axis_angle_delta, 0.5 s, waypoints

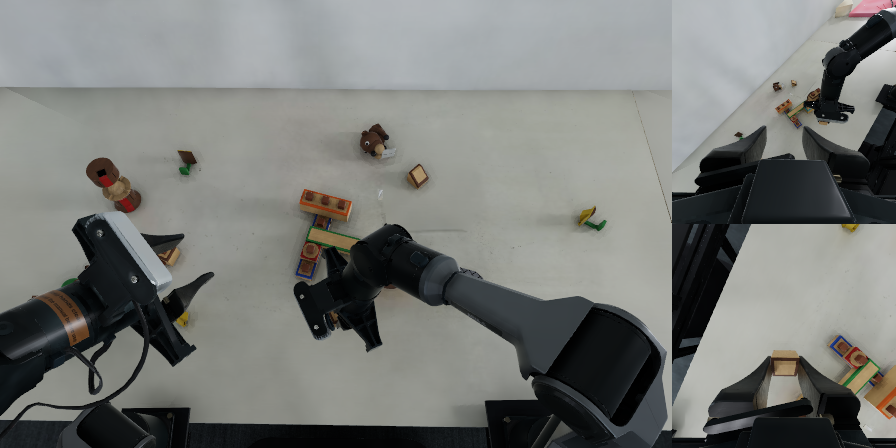R 190 3 95, -9 25 -97, 91 42 2, 31. L 175 165 368, 62 -45 -64, -73 -62 -27, 45. Camera 2 2 849, 42 1 -91, 1 -100 0

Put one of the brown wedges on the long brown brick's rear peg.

right position: 7.0 -11.6 8.0; rotation: 0.04 -0.05 -1.00 34.6; gripper: 0.0
left position: 0.0 0.0 0.0; rotation: -0.04 0.57 0.82 0.1; gripper: 4.5
